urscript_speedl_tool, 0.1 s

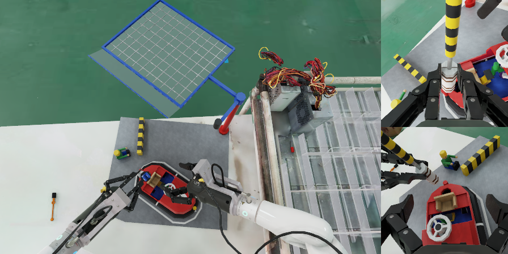R -40 767 113, -80 47 38, 56 35 75, 98. L -133 769 112, 52 51 69, 66 28 -70, 22. Camera 918, 4 94 34, 100 -4 0

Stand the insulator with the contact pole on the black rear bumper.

speedl(in_tool([0.000, 0.000, 0.000, 0.00, 0.00, 0.00]), a=5) # right
rq_move(4) # right
speedl(in_tool([0.003, -0.022, 0.030, 0.14, 0.01, -0.72]), a=5) # left
rq_move(255) # left
